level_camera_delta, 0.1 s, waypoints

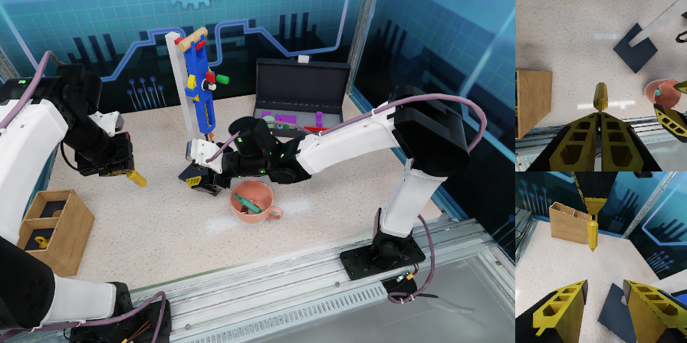R -151 505 453, -92 34 19, 3 -42 91, 49. L -284 463 417, 7 95 31, 97 -14 21, 4. Camera 694, 0 75 66, 100 0 0

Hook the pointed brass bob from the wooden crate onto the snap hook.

R500499501499501500501 L532502514511518499496
